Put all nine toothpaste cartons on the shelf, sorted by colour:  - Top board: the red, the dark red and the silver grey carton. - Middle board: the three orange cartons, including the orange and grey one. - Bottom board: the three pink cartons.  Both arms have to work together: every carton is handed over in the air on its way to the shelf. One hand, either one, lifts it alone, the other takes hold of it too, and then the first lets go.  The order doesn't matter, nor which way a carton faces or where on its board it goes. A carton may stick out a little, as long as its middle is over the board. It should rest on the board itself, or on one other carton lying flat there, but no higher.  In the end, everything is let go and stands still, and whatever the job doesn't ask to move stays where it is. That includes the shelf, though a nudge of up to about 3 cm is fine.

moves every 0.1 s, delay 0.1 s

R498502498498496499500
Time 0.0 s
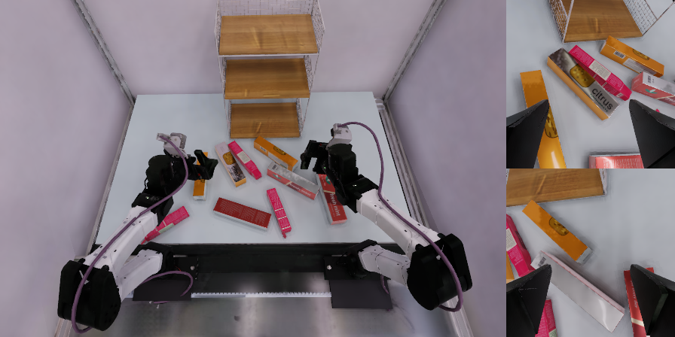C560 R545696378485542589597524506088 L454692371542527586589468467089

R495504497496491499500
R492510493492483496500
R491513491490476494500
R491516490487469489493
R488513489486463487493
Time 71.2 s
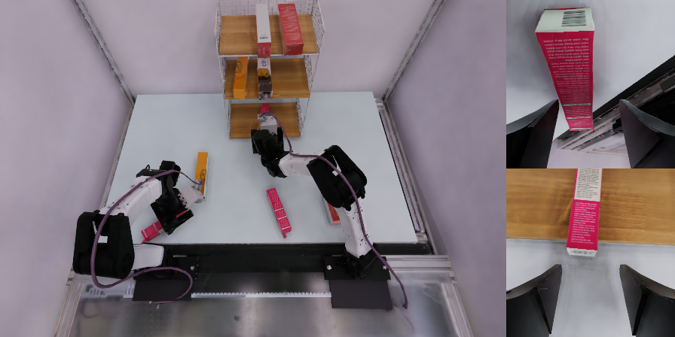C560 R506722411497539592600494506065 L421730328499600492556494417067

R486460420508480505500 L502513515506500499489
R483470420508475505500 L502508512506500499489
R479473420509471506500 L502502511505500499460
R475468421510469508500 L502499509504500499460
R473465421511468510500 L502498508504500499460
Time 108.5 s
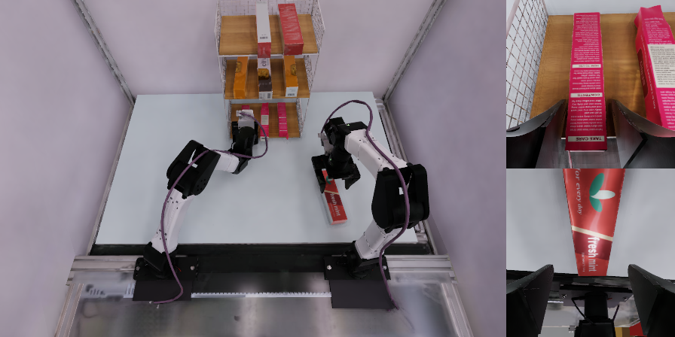C560 R562717356501600500599499516083 L485728431500524597600503499051

R502528501 L498476472501499500500
R502541502500501501500 L499462456
R501543504 L503448437501501500500
R499539508503500501500 L509436428503504499500
R497530511505499501500 L512444418504512499507
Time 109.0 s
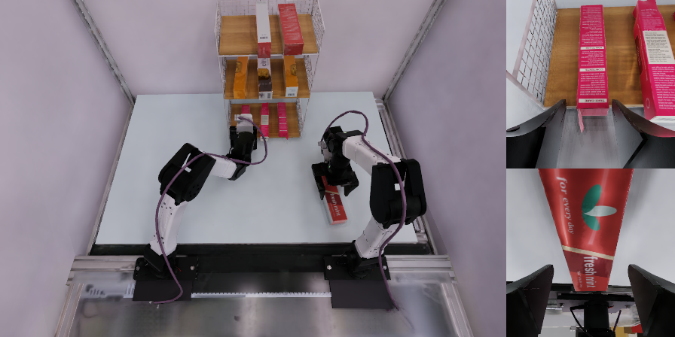C560 R564728354502600495599499515083 L485721418500525597600504499051

R497523511505499501500 L512459413505518499507
R497516509504499501490 L511478409504523500511
R498511507504499501490 L515486409505528501507
R498506505503499500460 L519484409507531500511
R499503503502499500460 L521478410509532498507
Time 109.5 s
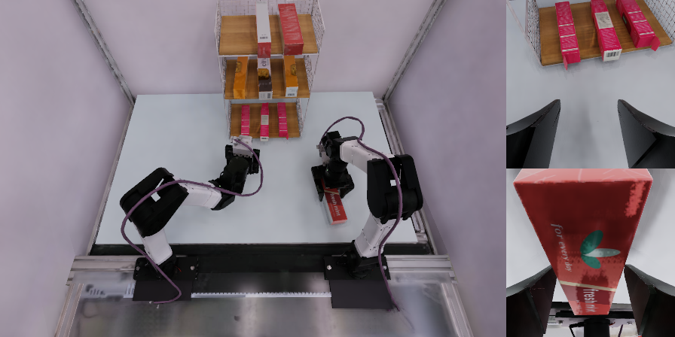C560 R564734356502600498599499515070 L488709385522521595597502477065

R498501502501499500460 L521476410509532497511
R498500502501499500460 L519478409509532497507
R498491502501499500460 L516483416508530498509
R498483502501499500460 L513488423507527499505
R496464503501501500460 L509495443505520500505
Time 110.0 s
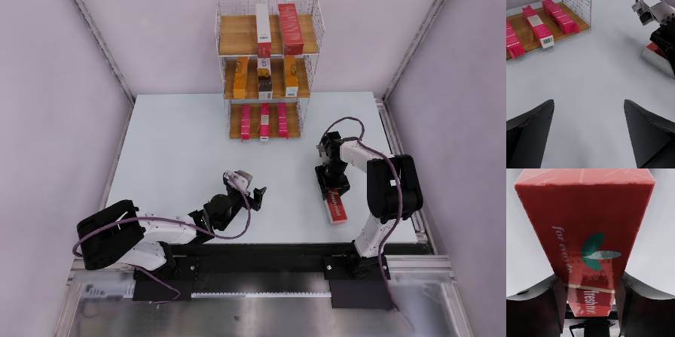C560 R563735356501600498599499515046 L496700352558510581581499442079

R494445505502502501490 L506501457504515502500
R480439508503512501490 L501506476502509504500
R466440506502520501490 L498509486502506505500
R448453503498532501490 L497509492502504505500
R434464500495541501490 L497511493501503506500
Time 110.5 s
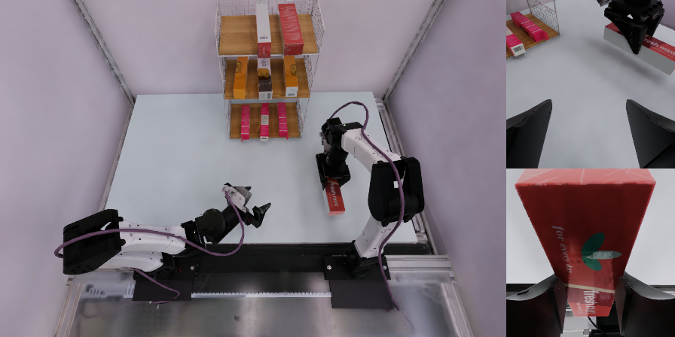C560 R559720360501600500600499504046 L499696340569505573573498431082

R427473501493548501490 L497512493501503506500
R425479501491552502490 L497512493501503506500
R430480502492551502490 L497511494501503505500
R436479503494548502490 L499507496501502503500
R451481502495538502490 L500503498
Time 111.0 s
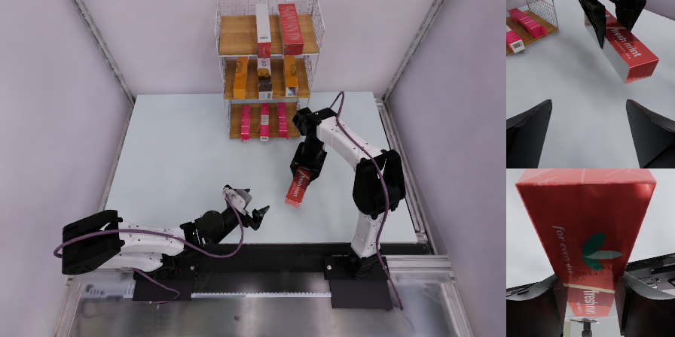C560 R533712362497600494590500456046 L498699339570508571572502430082

R463485501496529501490
R478489499497519501490
R487492498498511500490
R492493497499506500490
R493493498
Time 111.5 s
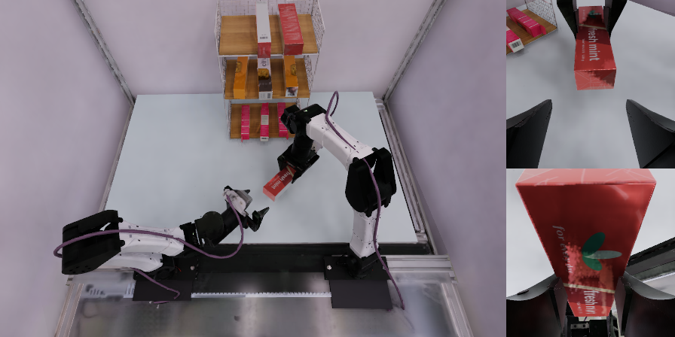C560 R524709363495600491573498432046 L498699338570508571571503429082

R493493499
R493493499
R493494499
R496497498
R499499499
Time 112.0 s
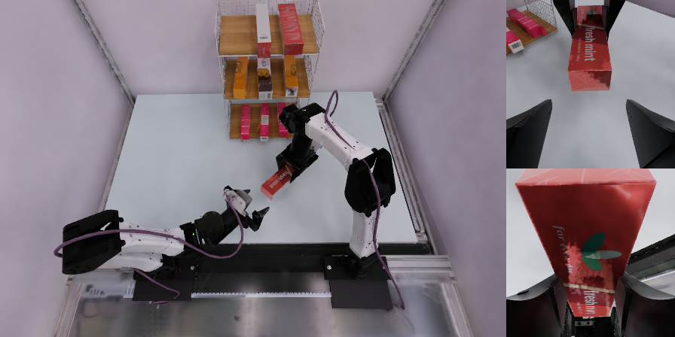C560 R522707363495600492572498430046 L498699338570508571571503429082

hold
hold
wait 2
L503501502
L506502505500501500500
L516504514501501499500
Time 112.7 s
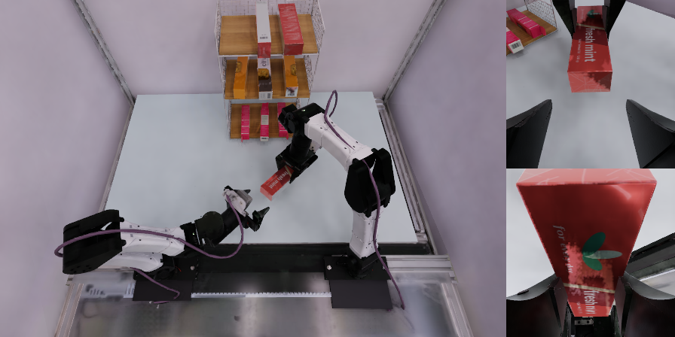C560 R522707362495599491572497431046 L499700338570508571571503429082

L524501522502501497500
L534496532502500495500
L541484538503500492500
L537475534504501490500
L529475527504501491500
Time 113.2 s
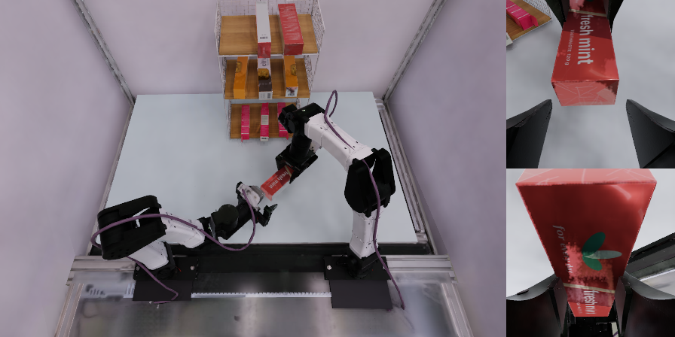C560 R522707362495599491572497431046 L507707346570513570571504429082

L518479517504501494491
L512482512503501495491
L507485509503500496460
L504486508503499497460
L503486507503499497460
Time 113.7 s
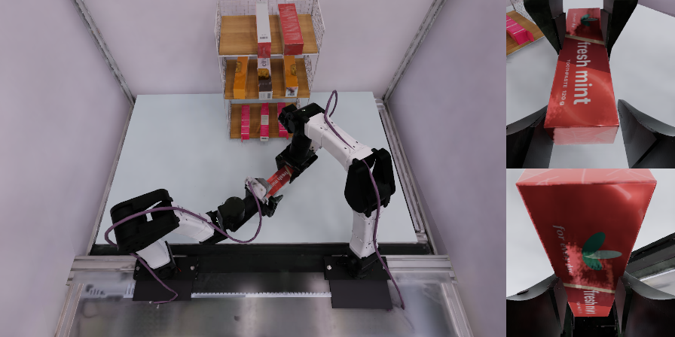C560 R522707362495599491572497431046 L512705350571509570570502428057

R498500501 L503486506502500497460
R498500501 L502486506502499497460
R498500501 L502486505502500497460
R499500501501500501540 L503486504502500497490
R499499501500500501540 L502486505502499497490
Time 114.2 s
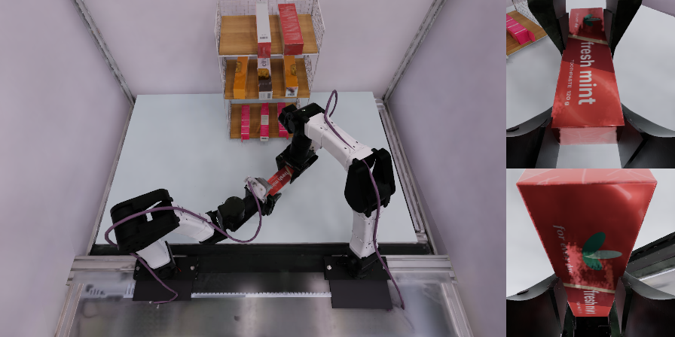C560 R523707362496599491572497431046 L512705350571509570570502429051

R499498500500500501538 L502486505502500497490
R501498500500500500505 L502483506503499496490
R503491501503500500500 L502482506503499495490
R506484503505500500500 L503482505503500495490
R510463508511499503500 L503482504503500495490
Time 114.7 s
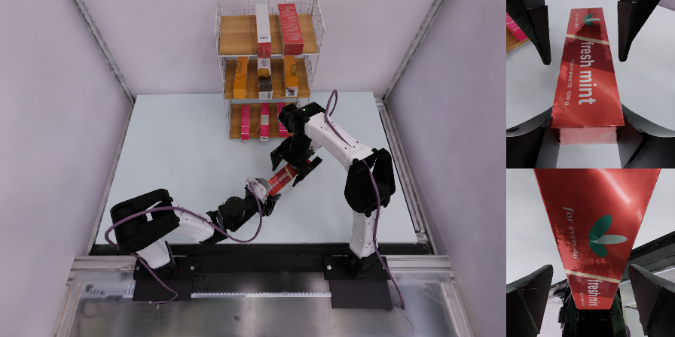C560 R521706362493599491572499431085 L511706350571511570570503428051

R515444512516499505500 L503482504503500495490
R527436508521499502500 L504483504503499495490
R538437502523499497500 L504486503503500496490
R557457486523497485500 L502492502502500497490
R570475477524497474500 L499498501
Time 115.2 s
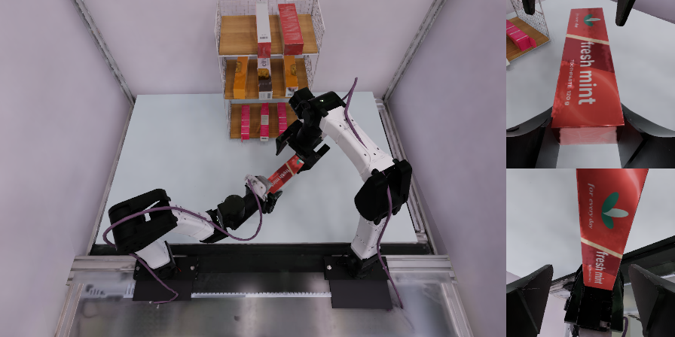C560 R525688366487598511572517433085 L512702351571506570570502429051

R579492471524496467500 L496494502500497500490
R582500470525496465500 L493488503500495501490
R566501481522496470500 L487470506500490501490
R549500490519496476500 L482455510500485501490
R530500501513497484500 L475441513499480502490
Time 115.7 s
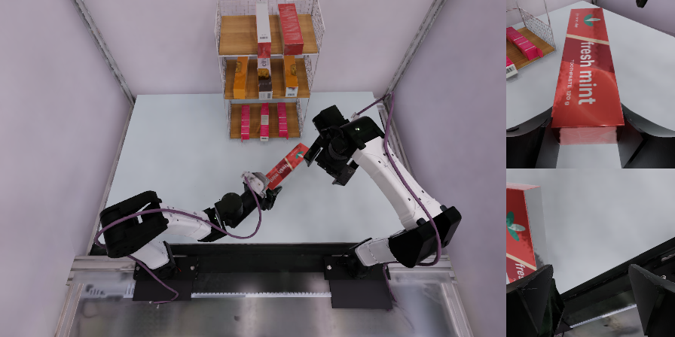C560 R549683354512593536579513440085 L511694353568501573573501432051

R518504506507498488500 L470437514498476504490
R512505506504499492500 L468441513496475508490
R510504505503500493500 L468448512495475511490
R509505504503500494500 L468455512494475514490
R509505503503500494500 L469457512493475515490
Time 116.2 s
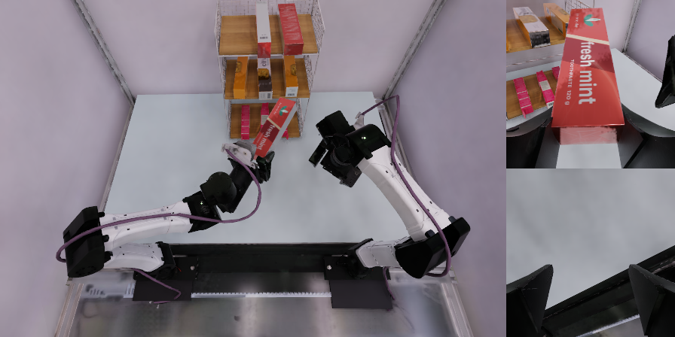C560 R552682354517589542581512443085 L501655358546490588588493453051

R508504503502500495500 L469456512493475515490
R505500502502500496500 L470452511494475514490
R503498501 L474454514494476515490
R501498500 L478459517493476516490
L485475528492480518490
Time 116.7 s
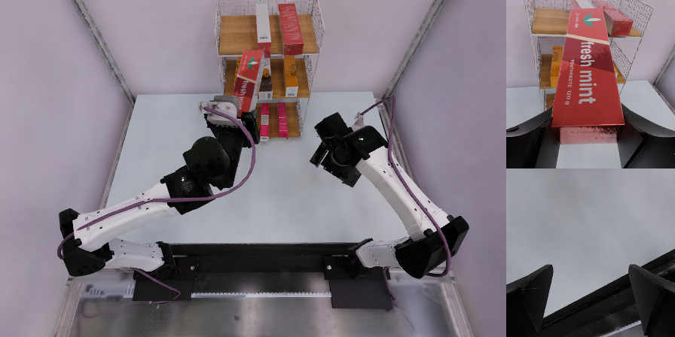C560 R554684355522587544582508443085 L489621362518488598598489481051

L489487538492484518490
L494507545492488518490
L501519547491493518490
L510529545491498516490
L516531546492502514490
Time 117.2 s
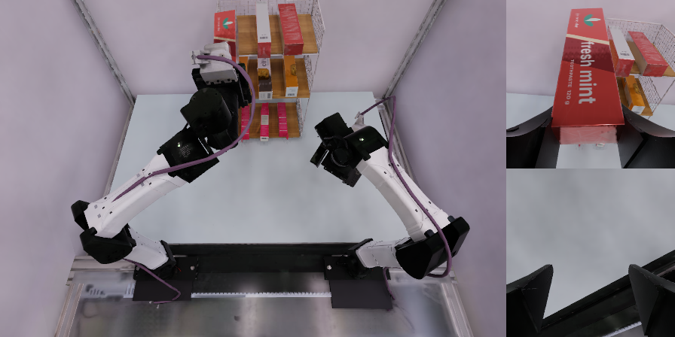C560 R555683355522587545582508443085 L481606376497490599600492502051

L518532550493504512490
L518531555493505510490
L518531563493506508490
L517531568493506507490
L517533572493506506490
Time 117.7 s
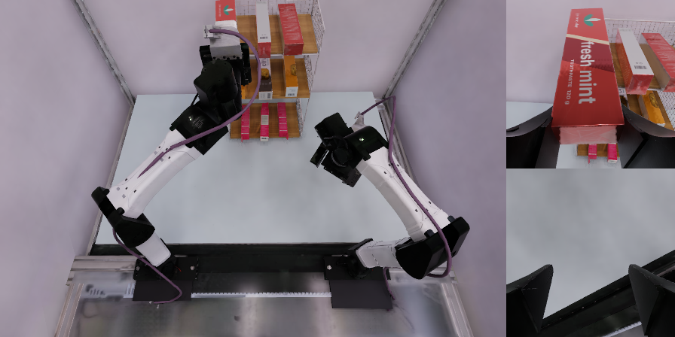C560 R555683355522587545582508443085 L480609396495491600600499505051

L518534574493506505490
L518537569493506504490
L517538563493506504490
L515543548492505503490
L514543535493505503490
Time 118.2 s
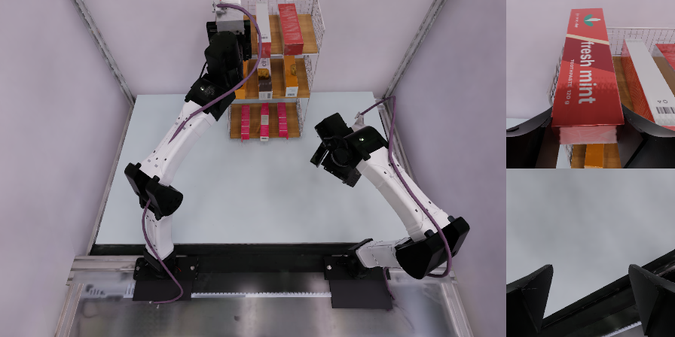C560 R555683355522587544582508443085 L480614422496491600600501504051

L512541521493504502490
L511537514494503501490
L512534512495503500490
L511532512495502500490
L509525508495502500518
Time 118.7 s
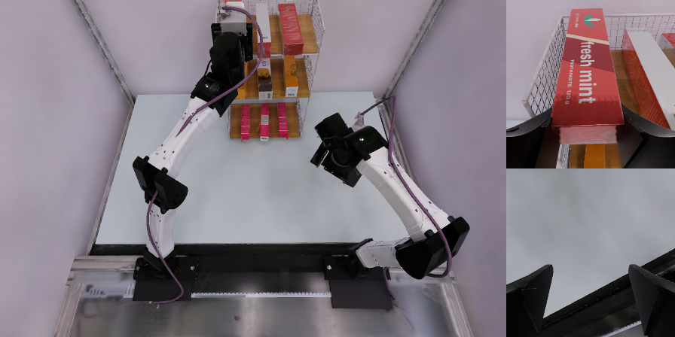C560 R555684355522587544582508443085 L481621428498494600600504502051

L507520505496501500518
L507522505495501500517
L507526505493501501500
L506529496492501502500
L506530488491501503500
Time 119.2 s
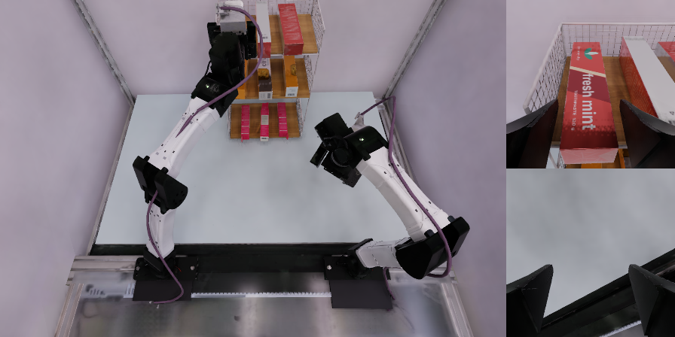C560 R555684354522587544582508443085 L482619429498490600600501502068

L505529464491500503500
L503521443492499502500
L505514425494500501500
L506505419496500500500
L504509437496499501520
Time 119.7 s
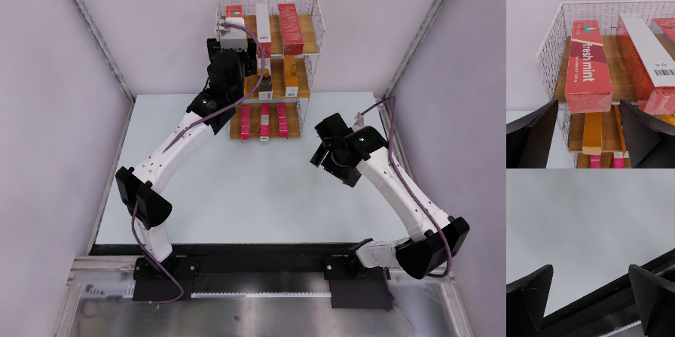C560 R555684354522587544582508443085 L482621412500493600600502500068

L503519458494498503520
L505533483492498506514
L509545498489498509500
L512546504489499510500
L512542504489500509500
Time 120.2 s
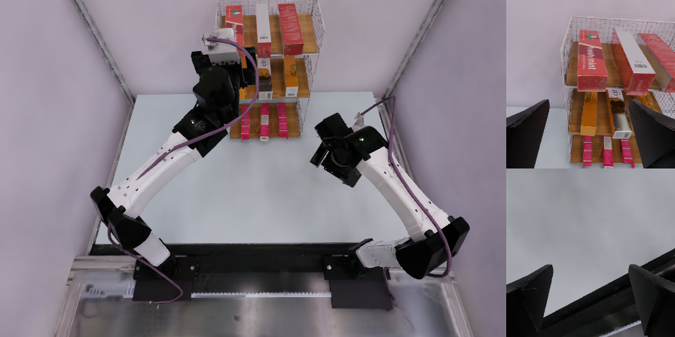C560 R555684354522587544582508443085 L480614397499488599600495501088

L512541503489500509500
L513541503489500509500
L512539503490500509500
L510533504491500508500
L506524504494500506500
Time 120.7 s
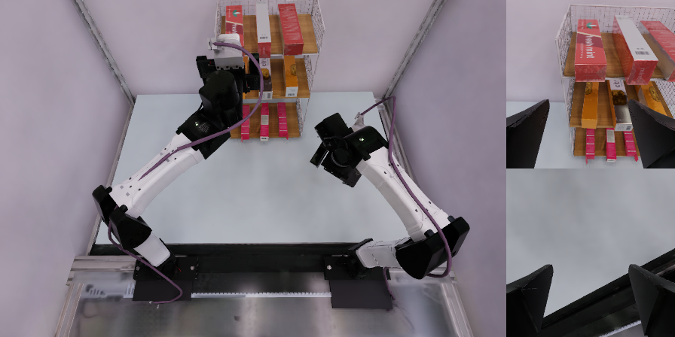C560 R555684354522587544582508443085 L482619397499493600600500501088

L502512503496500503500
L500503500
L499496499
L499494499
L499493499
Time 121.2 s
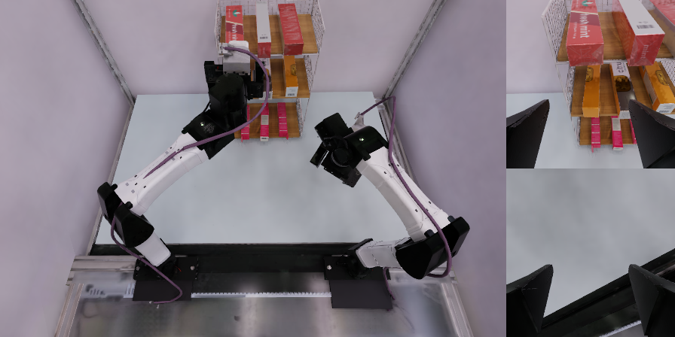C560 R555684354522587544582508443085 L484626398499499600600505501088

L499493499
L499493499
L499493499
L499493499
L499493499
L498493499
L499494499
L499495500
L499496500
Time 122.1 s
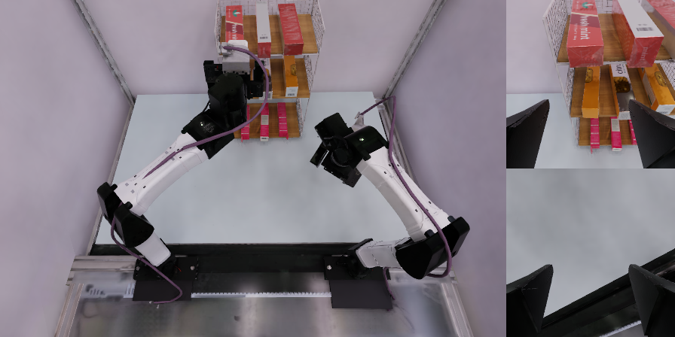C560 R554683355522587544582508443085 L484625398499498600600504501088

L499497500
L499498500
hold
hold
hold
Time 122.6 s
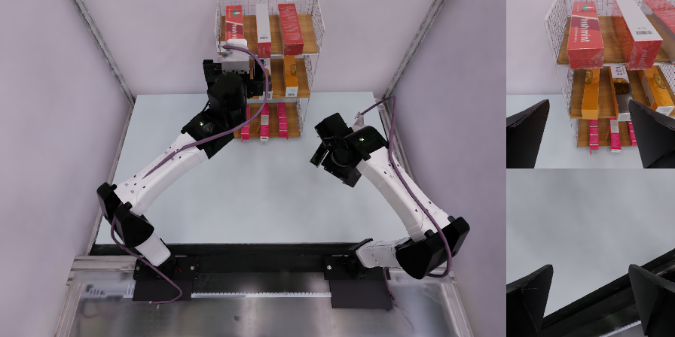C560 R554683355522587544582508443085 L483624397499498600600504501088

hold
hold
hold
hold
hold
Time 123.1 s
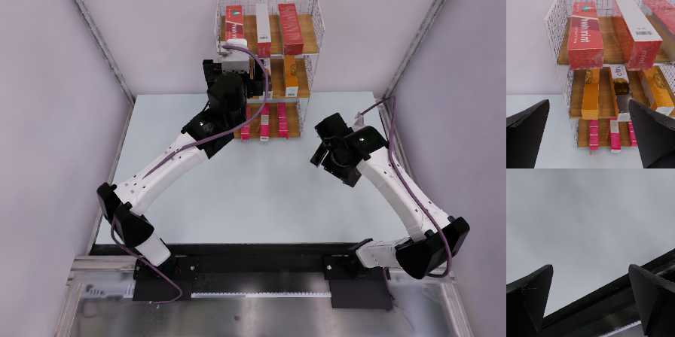C560 R554683355522587544582508443085 L483624397499498600600503501088

hold
hold
hold
hold
hold
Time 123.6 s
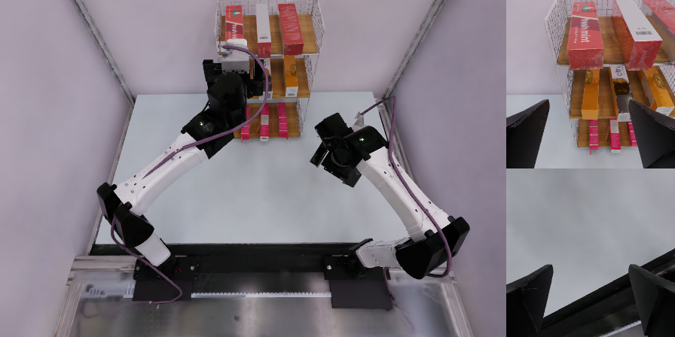C560 R554683355522587544582508443085 L483624397499498600600503501088

done
